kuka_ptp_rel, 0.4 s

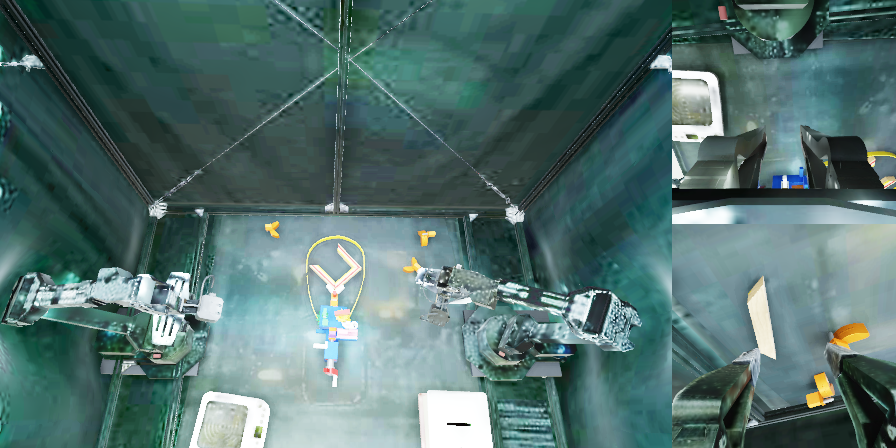R joints -31 -20 53 -14 51 -94, 151 -296 89, 23 -3 -97, 30 95 4, 45. L joints -3 -46 26 1 102 2, 2 340 283, 0 -12 -99, 100 -8 1, 27. Camera -226 20 1231, 44 -2 -90, 1 -100 2

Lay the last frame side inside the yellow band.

R: PTP_REL {A1 0.12, A2 -2.58, A3 2.99, A4 -1.65, A5 -0.42, A6 -0.54}
R: GRIP(46.6)
L: PTP_REL {A1 -0.14, A2 0.01, A3 0.00, A4 0.10, A5 0.01, A6 -0.37}
L: GRIP(26.6)
